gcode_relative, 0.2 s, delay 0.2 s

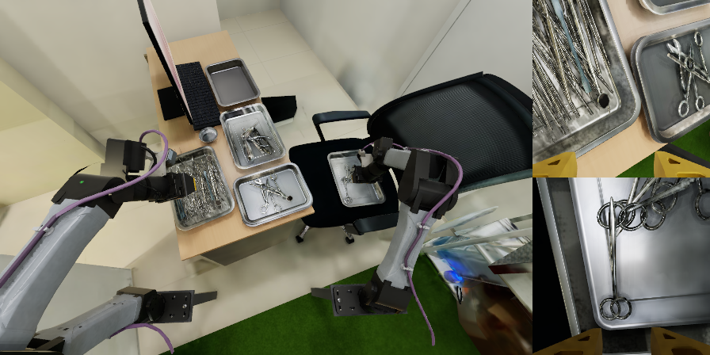R 442 -432 -102, 14 4 -99, -3 -100 -4, 21. L 299 205 188, 38 -42 -83, 0 -89 45, 36. Camera 48 -9 736, 45 -2 -89, -3 -100 0

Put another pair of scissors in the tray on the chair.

T1 G91 G1 X-4.2 Y18.6 Z36.5 A1.0 B0.5 C2.0 S21.7
T2 G91 G1 X0.0 Y0.0 Z0.0 A0.0 B0.0 C0.0 S35.7
